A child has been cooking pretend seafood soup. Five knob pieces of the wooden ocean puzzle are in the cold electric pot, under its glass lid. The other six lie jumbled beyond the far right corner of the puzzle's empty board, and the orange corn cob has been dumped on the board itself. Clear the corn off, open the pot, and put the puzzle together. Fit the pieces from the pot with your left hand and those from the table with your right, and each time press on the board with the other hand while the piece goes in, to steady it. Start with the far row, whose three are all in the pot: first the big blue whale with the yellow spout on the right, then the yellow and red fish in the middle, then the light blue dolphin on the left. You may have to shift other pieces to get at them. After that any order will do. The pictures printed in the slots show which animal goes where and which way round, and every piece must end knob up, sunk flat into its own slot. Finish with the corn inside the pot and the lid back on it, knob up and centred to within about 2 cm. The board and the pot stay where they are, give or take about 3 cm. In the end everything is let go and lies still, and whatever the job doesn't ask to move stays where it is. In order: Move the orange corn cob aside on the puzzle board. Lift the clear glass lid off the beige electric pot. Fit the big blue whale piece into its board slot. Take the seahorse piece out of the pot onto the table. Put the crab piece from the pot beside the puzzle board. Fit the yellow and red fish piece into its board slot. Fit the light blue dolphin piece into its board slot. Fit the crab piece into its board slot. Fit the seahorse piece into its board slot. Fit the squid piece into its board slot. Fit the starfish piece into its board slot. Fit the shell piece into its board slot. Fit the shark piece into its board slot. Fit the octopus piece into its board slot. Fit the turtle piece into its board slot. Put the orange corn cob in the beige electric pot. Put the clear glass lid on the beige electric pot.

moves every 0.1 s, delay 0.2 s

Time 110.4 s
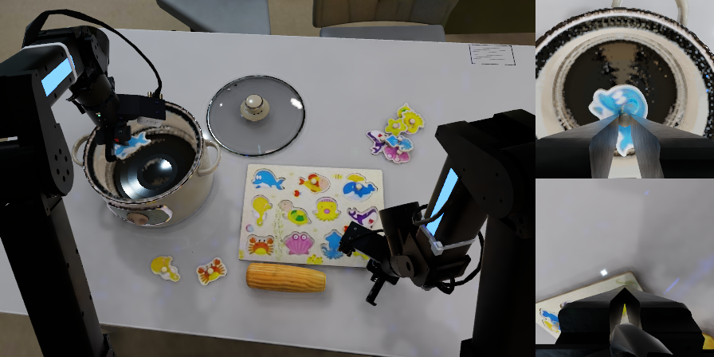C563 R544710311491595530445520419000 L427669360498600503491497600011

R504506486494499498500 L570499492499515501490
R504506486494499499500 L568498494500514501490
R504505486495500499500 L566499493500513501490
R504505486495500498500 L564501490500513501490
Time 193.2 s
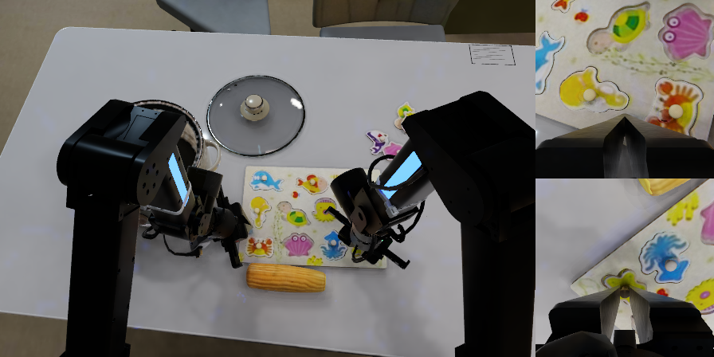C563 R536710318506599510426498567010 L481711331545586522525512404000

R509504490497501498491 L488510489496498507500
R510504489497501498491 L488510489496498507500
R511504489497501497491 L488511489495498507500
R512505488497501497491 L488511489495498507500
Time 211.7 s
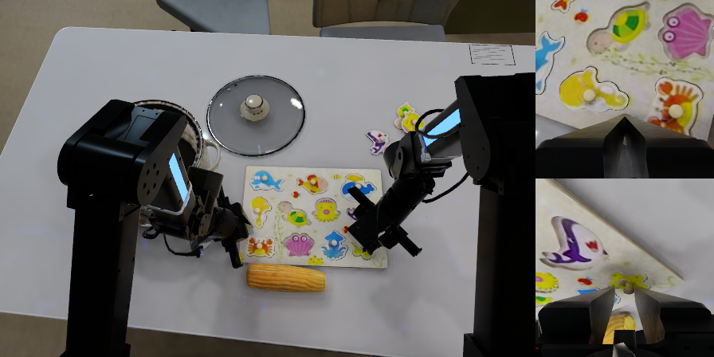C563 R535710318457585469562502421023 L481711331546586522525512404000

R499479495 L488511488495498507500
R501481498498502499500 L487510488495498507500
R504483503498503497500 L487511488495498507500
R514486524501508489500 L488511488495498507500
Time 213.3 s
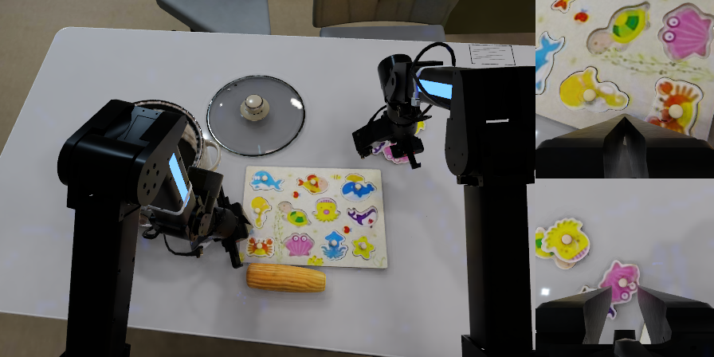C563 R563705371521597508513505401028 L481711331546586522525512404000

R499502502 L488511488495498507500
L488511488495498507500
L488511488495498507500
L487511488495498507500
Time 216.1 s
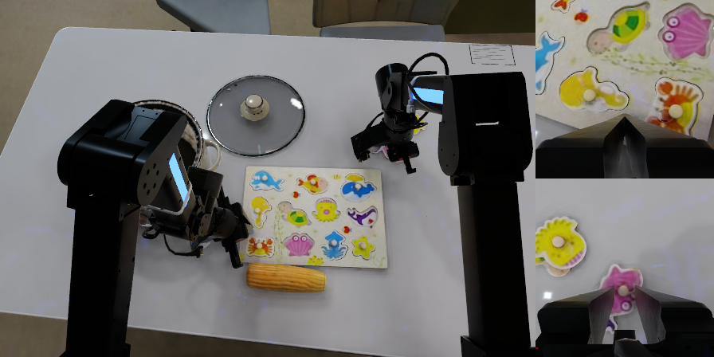C563 R564711373521597509511507401016 L481711331546586522525512404000

R500499499500500500490 L488511488495498507500
R500499499500500500490 L488511488495498507500
R500499499500500500490 L488511488495498507500
R500495499 L488511488495498507500
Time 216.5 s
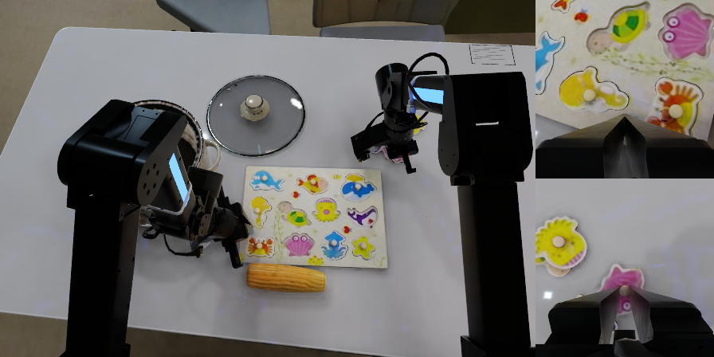C563 R563711373521597509511507401011 L481711331546586522525512404000

R500491499 L488510488495498507500
R500483500 L488511488495498507500
R500477501 L487511488495498507500
R499473500 L487511488495498507500
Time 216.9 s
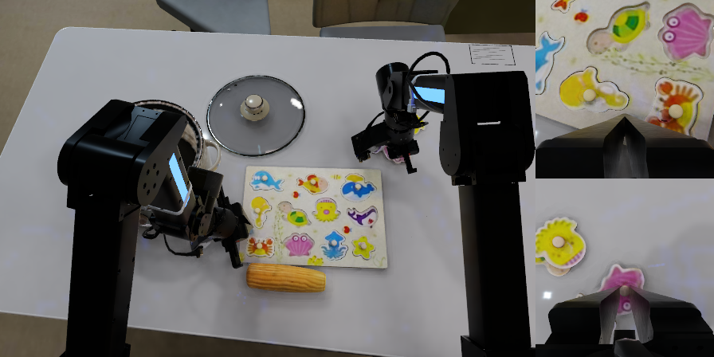C563 R564709372521597509511507401011 L481711331546586522525512404000

R499473499 L488511488495498507500
R499483499 L488511488495498507500
R499493499 L488511488495498507500
R498499499 L488511488495498507500
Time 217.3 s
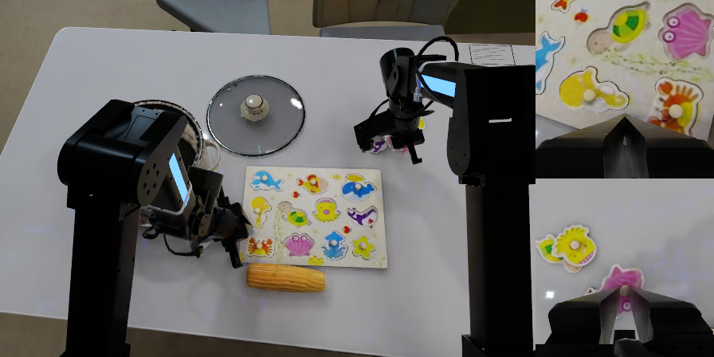C563 R564700373521597509511507401011 L481711331546586522525512404000

R498499500 L488511488495498507500
R498499500 L488511488495498507500
L487511488495498507500
L487511488495498507500
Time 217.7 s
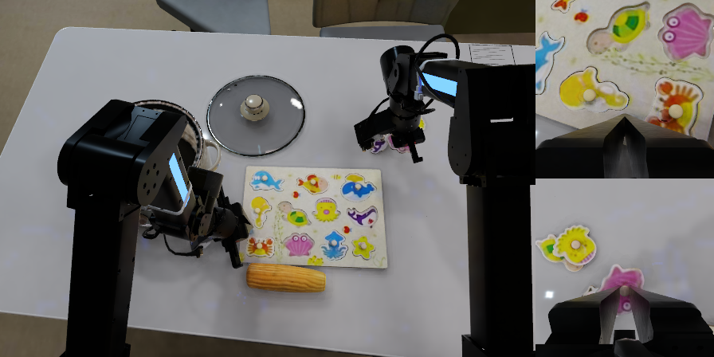C563 R564700372521597509511507401011 L481711331546586522525512404000

L488511488495498507500
L488510488495498507500
R497496497500505501490 L488510488495498507500
R493493494501509502490 L488511488495498507500
R479494483503525506490 L488511488495498507500
R467498473504540510490 L488511488495498507500
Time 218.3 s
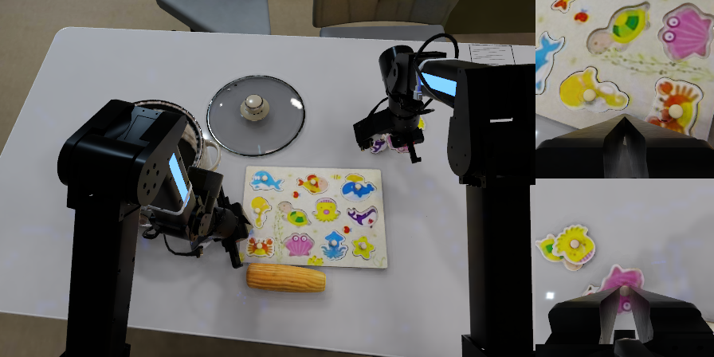C563 R563699372521597508508507401011 L481711331546586522525512404000

R459501468504550512490 L487511488495498507500
R457503467503556512490 L487510488495498507500
R458503467502558511490 L488511488495498507500
R457503467501559510490 L488511488495498507500
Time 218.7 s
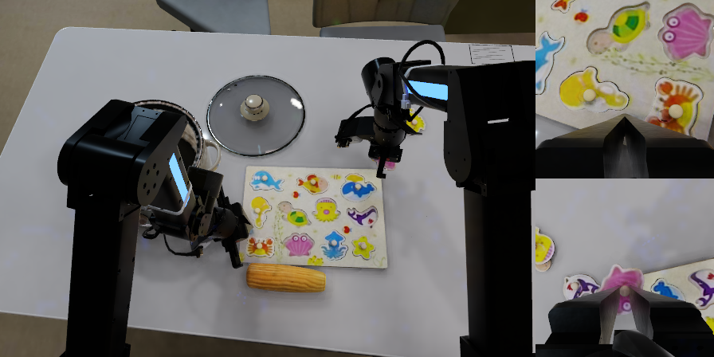C563 R551698360513599502460507409011 L481711331546586522525512404000

R457502468500559509490 L488510488495498507500
R457502469498560508490 L488511488495498507500
R457502469496560507490 L488511488495498507500
R457503468495560506490 L488510488495498507500
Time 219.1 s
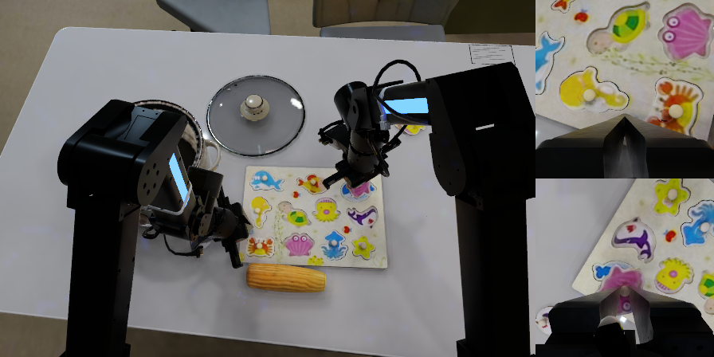C563 R534699345502600496409500458011 L481711331546586522525512404000

R458503468493559505490 L487511488495498507500
R458502469491559504490 L488511488495498507500
R459503470490558503490 L488510488495498507500
R460503470489556502490 L488511488495498507500
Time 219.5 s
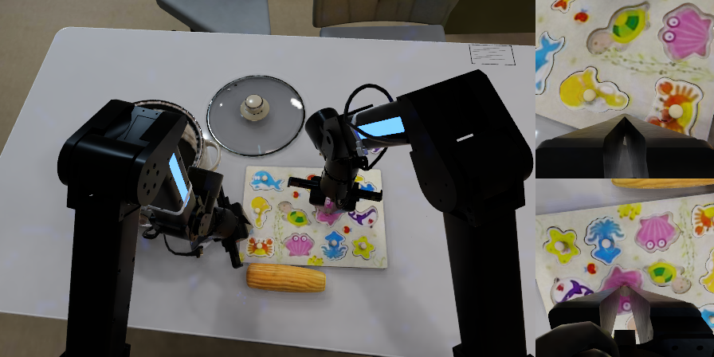C563 R516700330488599489408494538011 L481711331546586522525512404000

R470510479491543501490 L488511488495498507500
R480516489494531500490 L488511488495498507500
R493518497497517498490 L487511488495498507500
R499516500499507498490 L487510488495498507500
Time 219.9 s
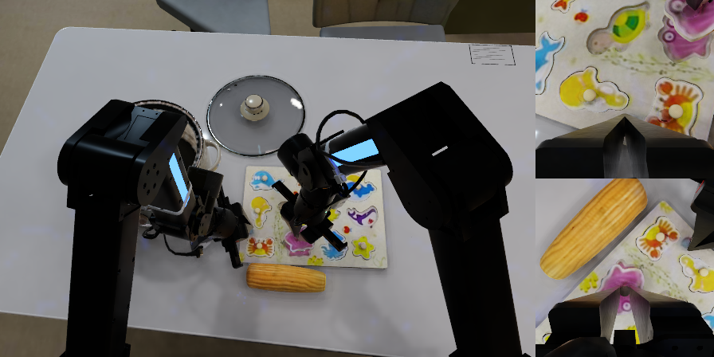C563 R503702320479597485438498578011 L481711331546586522525512404000

R502509502 L488511488495498507500
R502504504 L488511488495498507500
R502502504 L488510488495498507500
R502502503 L488511488495498507500
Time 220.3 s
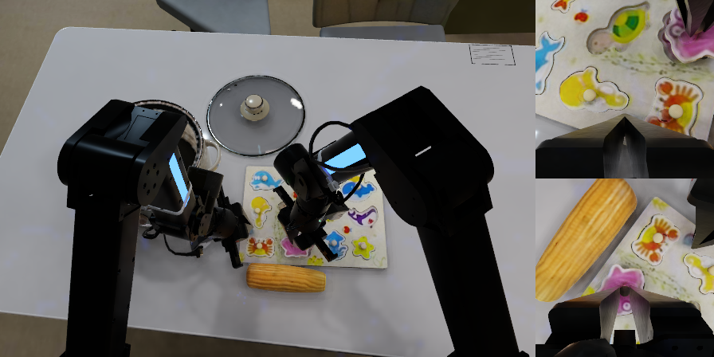C563 R502707319479597485446501584011 L481711331546586522525512404000

R503502503 L488511488495498507500
R503502503 L488511488495498507500
R502502502 L487511488495498507500
R502501501 L487511488495498507500
R502501501 L488511488495498507500
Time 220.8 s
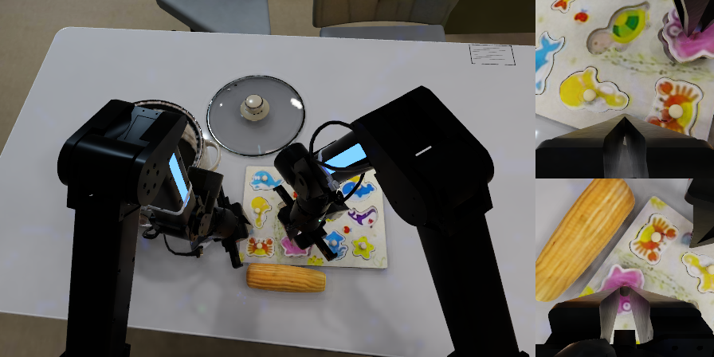C563 R502707320478597486446501584011 L481711331546586522525512404000

L488510488495498507500
L488511488495498507500
L488511488495498507500
L488511488495498507500
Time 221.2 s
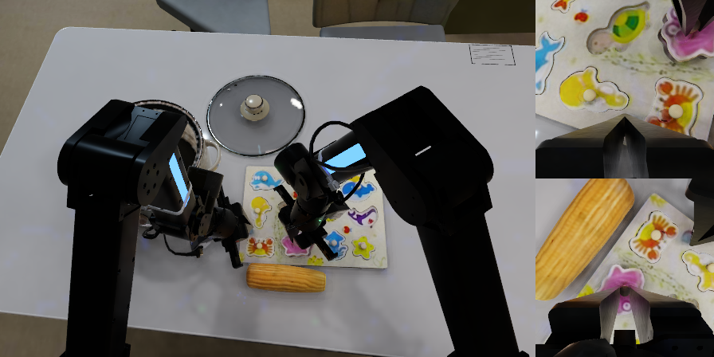C563 R502707320479597486446500584011 L481711331546586522525512404000

R500503501 L488511488495498507500
R501506502500499500490 L488510488495498507500
R501506502 L487511488495498507500
R500504503 L487511488495498507500
R499503503 L488511488495498507500
R499503502 L488511488495498507500
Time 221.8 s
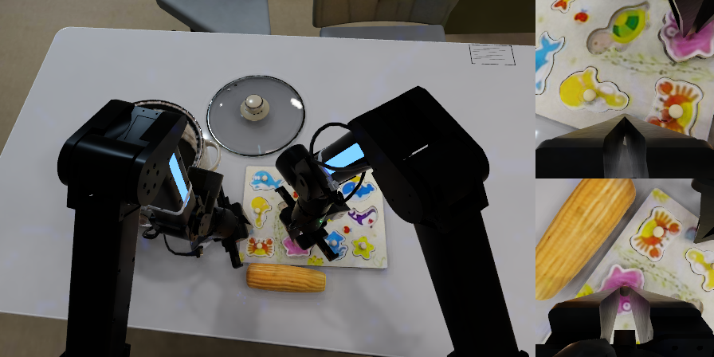C563 R503709320480597486446501584011 L481711331546586522525512404000

R502504500500500499490 L488511488495498507500
R504504499500500498490 L488511488495498507500
R503503499 L488511488495498507500
R502502499 L488511488495498507500
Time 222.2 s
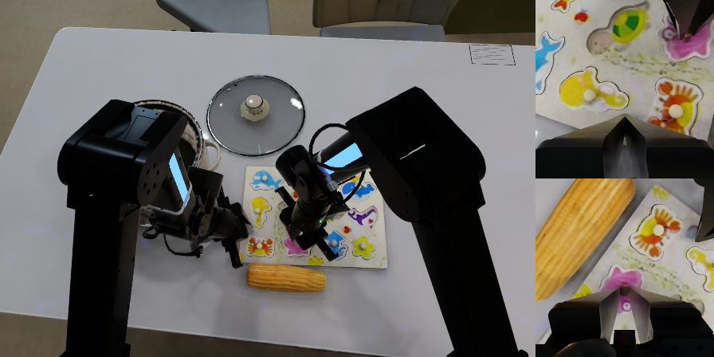C563 R503711321480597486446501584011 L481711331546586522525512404000

R502501499 L488511488495498507500
R502501499 L487511488495498507500
R502501499 L487511488495498507500
R502501499 L488510488495498507500
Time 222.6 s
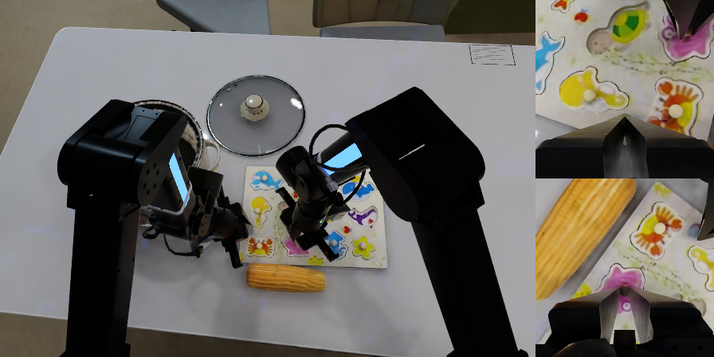C563 R503711321480597486446501584011 L481711331546586522525512404000

R502501499 L488510488495498507500
R502501499 L488511488495498507500
L488511488495498507500
L488511488495498507500
L488511488495498507500
L487511488495498507500
L487511488495498507500
L488511488495498507500
L488511488495498507500
R500501501 L488511488495498507500
R500501502501499500490 L488511488495498507500
R498501502 L488510488495498507500
R496501503502499501490 L488511488495498507500
R496501504 L487511488495498507500
R495501504 L487510488495498507500
R494501504 L488511488495498507500
R493501504 L488511488495498507500
R496502503 L488511488495498507500
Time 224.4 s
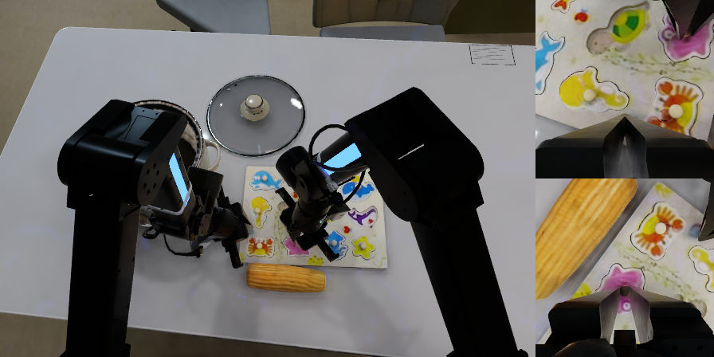C563 R503711321481597486446501584011 L481711331546586522525512404000

R499503500501500500490 L488511488495498507500
R502504499500500499490 L488511488495498507500
R504504498 L488510488495498507500
R503504499 L487510488495498507500
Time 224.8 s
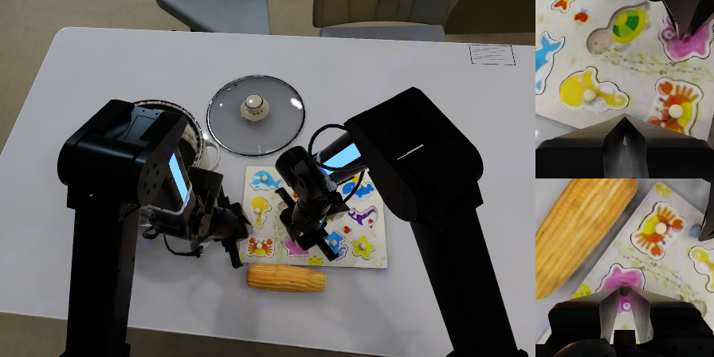C563 R503711321481597486446502584011 L481711331546586522525512404000

R502504499 L487511488495498507500
R502504499 L488511488495498507500
R503504499 L488511488495498507500
R503504499 L488511488495498507500
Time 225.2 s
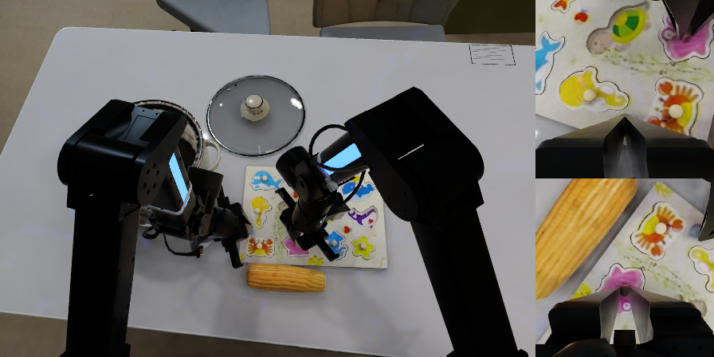C563 R503711321480597486446501584011 L481711331546586522525512404000

R503504499 L488510488495498507500
R503504499 L488510488495498507500
R502504499 L488511488495498507500
R501502500500500499514 L487511488495498507500
R500500501500500500507 L488511488495498507500
R501499500500500500510 L488511488495498507500
R500499499500500500505 L488510488495498507500
R500493499500500500508 L488511488495498507500
R499488499500500501505 L487511488495498507500
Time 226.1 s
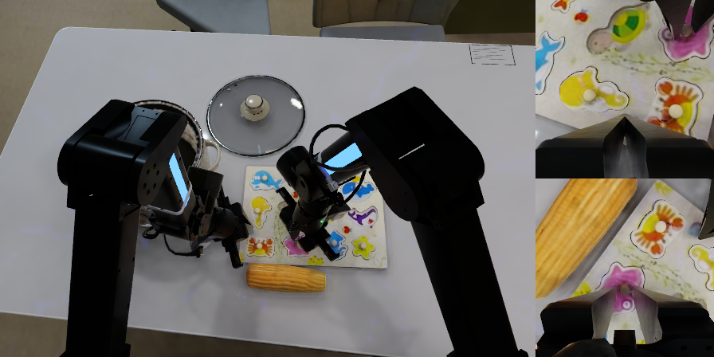C563 R504711321481597486446501584021 L481711331546586522525512404000

R496482501500500502505 L487510488495498507500
R493478503501500503500 L488511488495498507500
R495480506501497503500 L488511488495498507500
R497482508502494504500 L488511488495498507500
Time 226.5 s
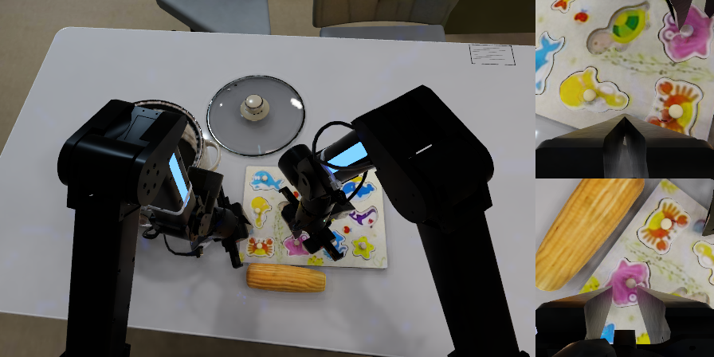C563 R506708320483598486446503584028 L481711331546586522525512404000

R510485523505482504500 L488510488495498507500
R522486539508472504500 L488510488495498507500
R532490551511462503500 L488511488495498507500
R536495552511456503500 L487511488495498507500
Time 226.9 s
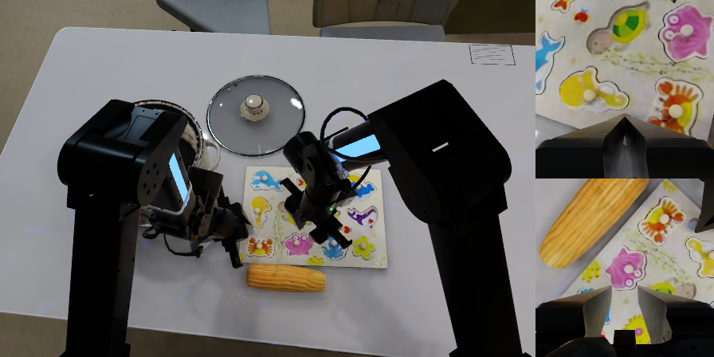C563 R511702328485598487432499573029 L481711331546586522525512404000

R536496552510453502500 L487510488495498507500
R536496553509452502500 L488511488495498507500
R536496553509452501500 L488511488495498507500
R536496553508452501500 L488511488495498507500
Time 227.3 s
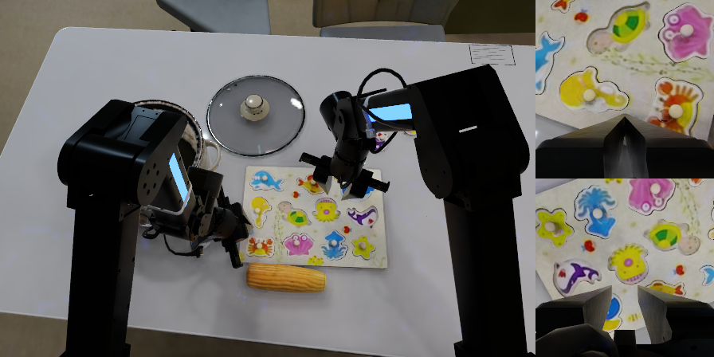C563 R526702345490599491406494534029 L481711331546586522525512404000

R536496554507452501500 L488511488495498507500
R535496554507452501500 L488511488495498507500
R532498549506454500500 L488511488495498507500
R529499546505456500500 L487510488495498507500
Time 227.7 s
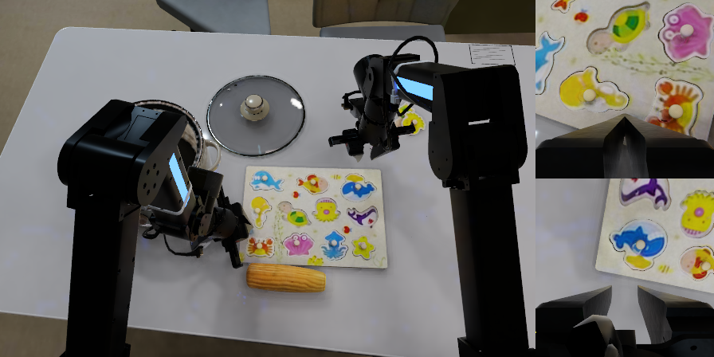C563 R544701366497600495403496477029 L481711331546586522525512404000

R515508531503469501500 L487511488495498507500
R505516517501481503500 L488511488495498507500
R494516508501490504500 L488511488495498507500
R491511506502496504500 L488510488495498507500
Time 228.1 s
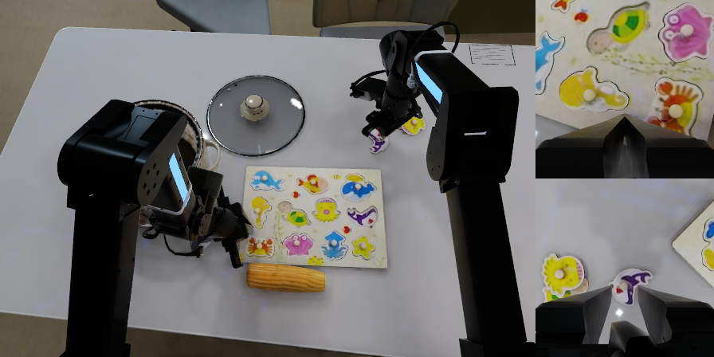C563 R557705380503600498423501436029 L481711331546586522525512404000

R490503508503499504500 L488511488495498507500
R490500508503499505500 L488511488495498507500
R490497508503499505500 L488511488495498507500
R490497508503499505500 L488511488495498507500
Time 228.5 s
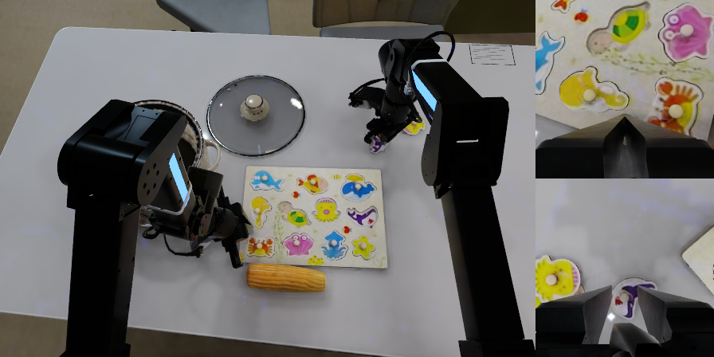C563 R557709379503600496426500433029 L481711331546586522525512404000

R490497507503500505500 L487511488495498507500
R490498506503500505500 L487510488495498507500
R491498505502500504500 L488511488495498507500
R494496506502500502500 L488511488495498507500
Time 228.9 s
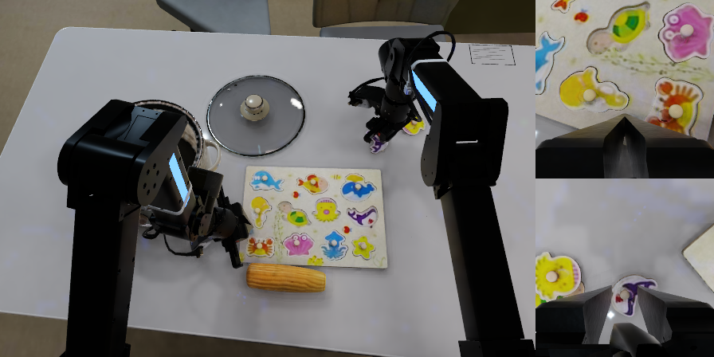C563 R556709380501600497426499433029 L481711331546586522525512404000

R496497504 L488511488495498507500
R498502499 L488510488495498507500
R499502498 L488511488495498507500
L487511488495498507500
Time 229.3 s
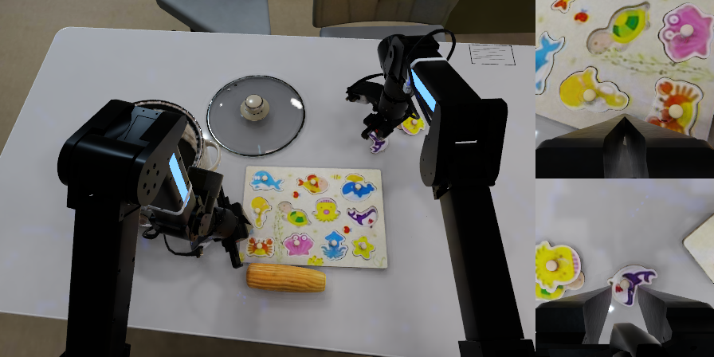C563 R555708382499600500426499433029 L481711331546586522525512404000

L487511488495498507500
L488511488495498507500
L488511488495498507500
R500502502 L488511488495498507500
R501505502501499500500 L488510488495498507500
R501507501 L488511488495498507500
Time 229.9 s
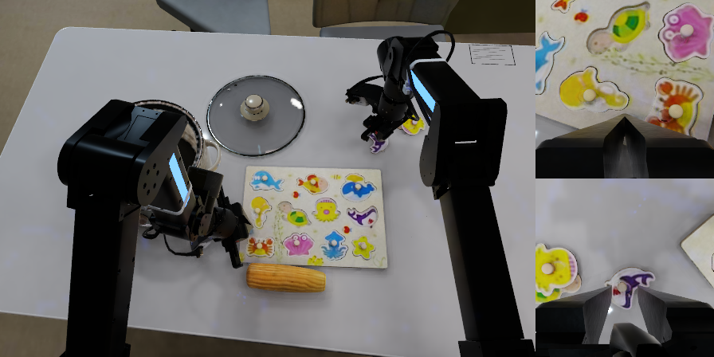C563 R555708382499600499426499433029 L481711331546586522525512404000

R501508501 L488511488495498507500
R501507502 L487511488495498507500
R501507501 L487511488495498507500
R501507501 L488510488495498507500
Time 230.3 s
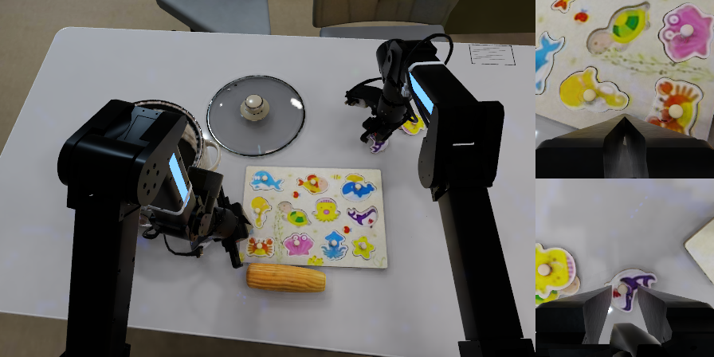C563 R555710382499600499426499432029 L481711331546586522525512404000

R501508501 L488510488495498507500
R502506502 L488511488495498507500
R502507500 L488511488495498507500
R502510499 L488511488495498507500
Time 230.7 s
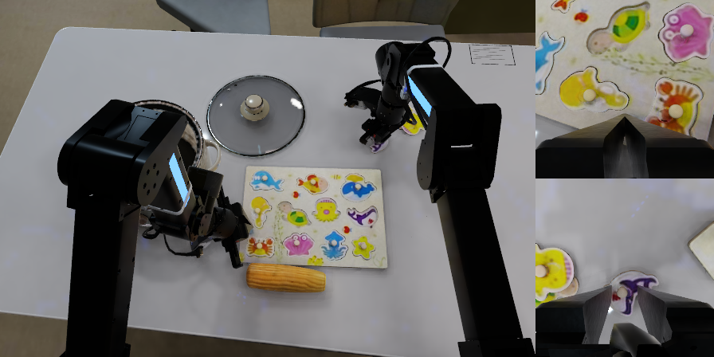C563 R555712382499600500426499432029 L481711331546586522525512404000

R500500500 L488511488495498507500
R500500500 L488511488495498507500
L488510488495498507500
L487511488495498507500
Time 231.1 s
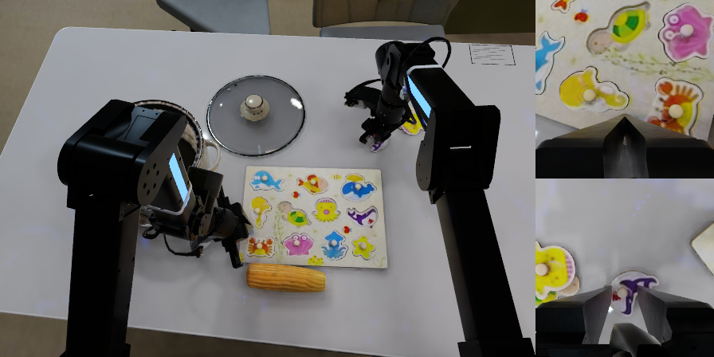C563 R555712383499600500426500432029 L481711331546586522525512404000

R500500499500500500484 L487511488495498507500
R500499499500500500484 L488511488495498507500
R500499499500500500478 L488510488495498507500
R500499499500500500486 L488511488495498507500
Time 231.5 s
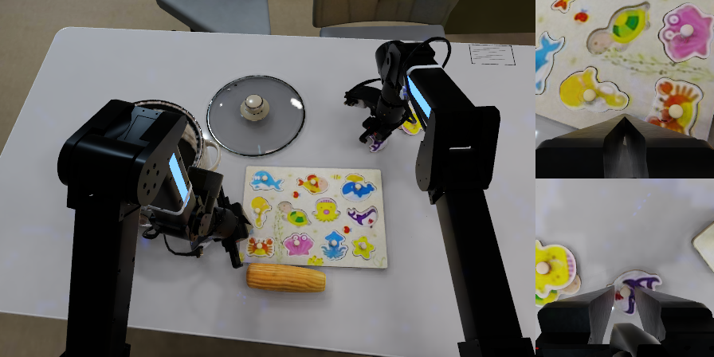C563 R555712383499600500426500432015 L481711331546586522525512404000

R501499500500500500490 L488511488495498507500
R501499500500500500490 L488511488495498507500
R501499501500500500491 L488511488495498507500
R501495501 L487511488495498507500
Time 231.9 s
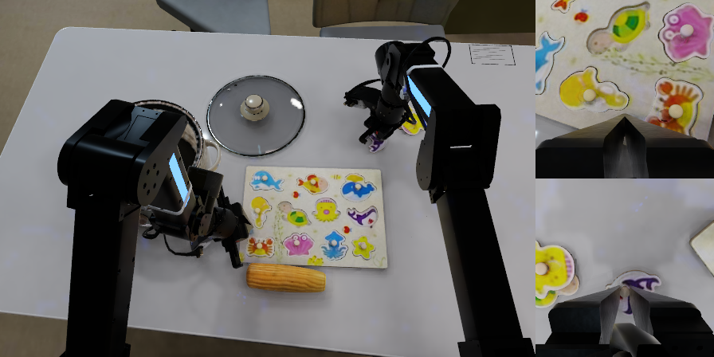C563 R554712383499600500426499432011 L481711331546586522525512404000

R501492500 L487511488495498507500
R501484500 L488511488495498507500
R501476501 L488511488495498507500
R500472501 L488510488495498507500
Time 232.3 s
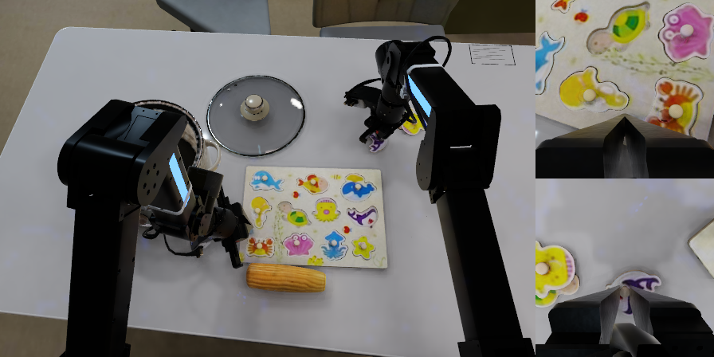C563 R555710382499600499426499432011 L481711331546586522525512404000

R500472500 L488510488495498507500
R500483499 L488511488495498507500
R499492499 L488511488495498507500
R499497500 L487510488495498507500
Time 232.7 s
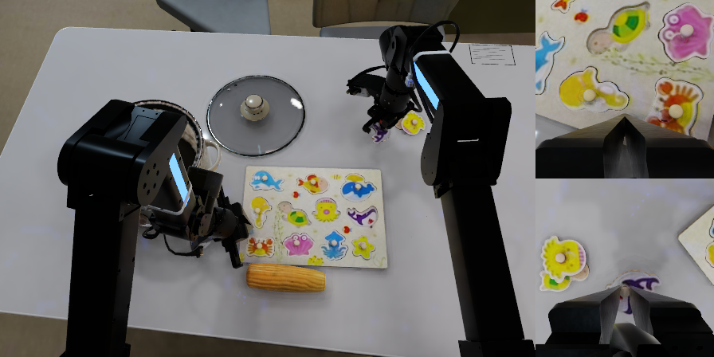C563 R555701383499600500427499432011 L481711331546586522525512404000

R499497501 L487510488495498507500
R499497501 L488511488495498507500
R499497501 L488511488495498507500
R499498501 L488511488495498507500
L488511488495498507500
L488511488495498507500
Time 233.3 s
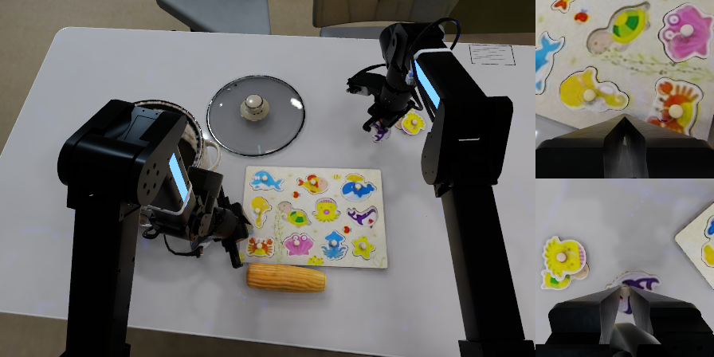C563 R555700382499600500427499432011 L481711331546586522525512404000

L488510488495498507500
R499497495500505500491 L487510488495498507500
R497494490500510500491 L487511488495498507500
R491494475501526499491 L488511488495498507500
R485497461502541499491 L488511488495498507500
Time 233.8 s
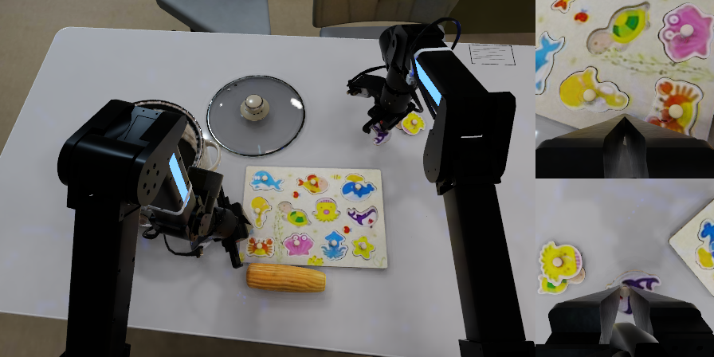C563 R554700379499600498423498436011 L481711331546586522525512404000

R482500453503551498491 L488511488495498507500
R482503452504556498491 L488510488495498507500
R483504451504559497491 L488511488495498507500
R483504450503560497491 L488511488495498507500
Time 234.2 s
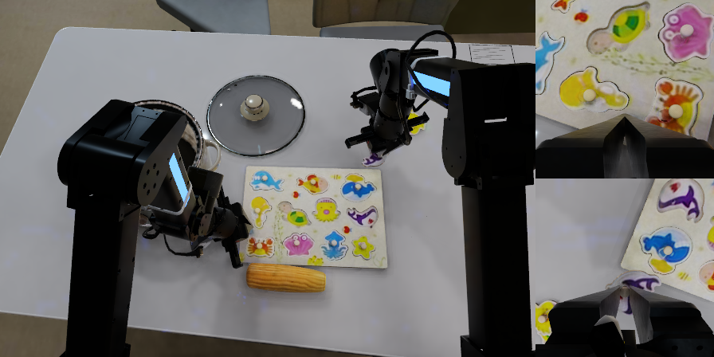C563 R547699358500600497401499486011 L481711331546586522525512404000

R484504450503559497491 L488510488495498507500
R484505451504557498491 L487511488495498507500
R490511466504544497491 L487511488495498507500
R494516480504532497491 L488510488495498507500
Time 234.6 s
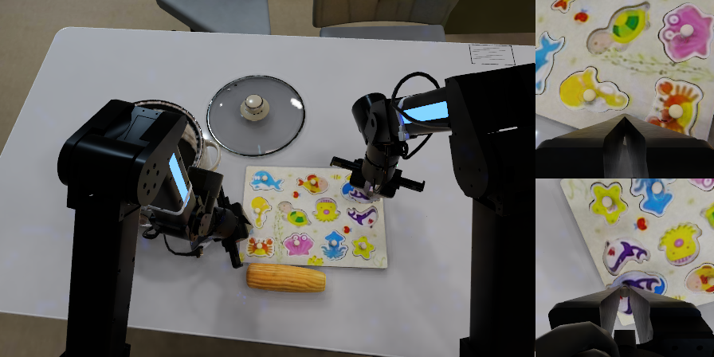C563 R540701336501600497416503554011 L481711331546586522525512404000

R500516494503518497491 L488510488495498507500
R503515500502508498491 L488511488495498507500
R505508503502502498491 L488511488495498507500
R505504502 L488511488495498507500
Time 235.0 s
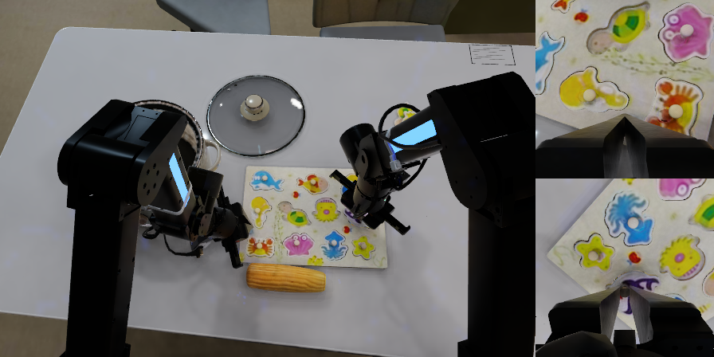C563 R537706330501600499433502575011 L481711331546586522525512404000

R505502500 L488510488495498507500
R505502500 L488510488495498507500
R505501499 L487511488495498507500
R505501500 L487511488495498507500
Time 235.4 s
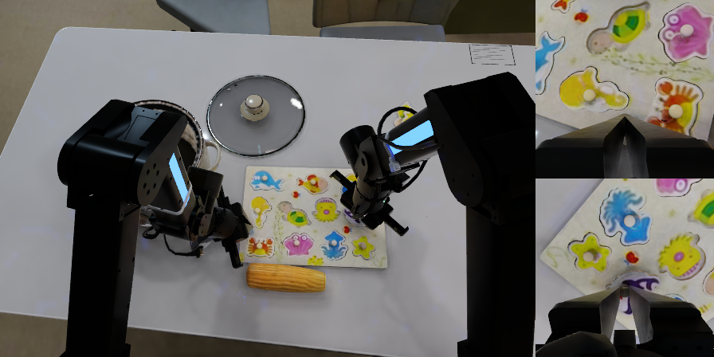C563 R537707331501600500434501575011 L481711331546586522525512404000

R505501500 L488511488495498507500
R503501500 L488511488495498507500
L488511488495498507500
L488510488495498507500
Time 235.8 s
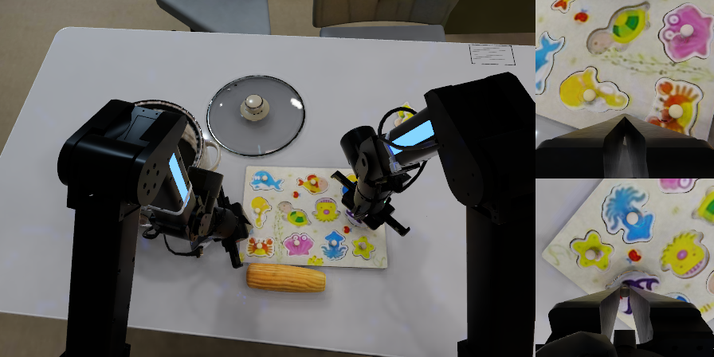C563 R538707331503600500434502575011 L481711331546586522525512404000

L488511488495498507500
L488511488495498507500
R500503502 L488511488495498507500
R500506505499500500491 L487511488495498507500
R500504505 L487510488495498507500
R501502504 L488511488495498507500
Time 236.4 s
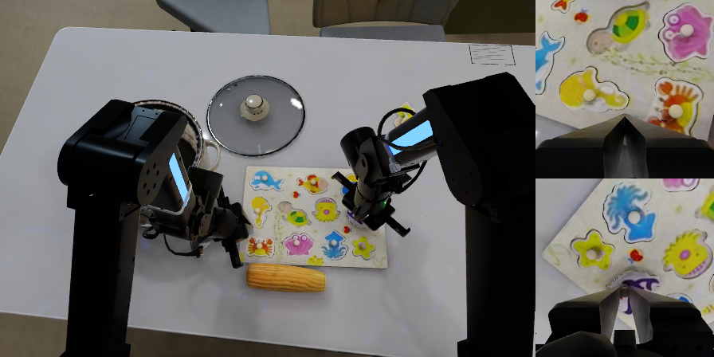C563 R538708331503600499434503575011 L481711331546586522525512404000

R502503503 L488511488495498507500
R502503503 L488511488495498507500
R501502504 L488511488495498507500
R501502501499500500491 L488510488495498507500
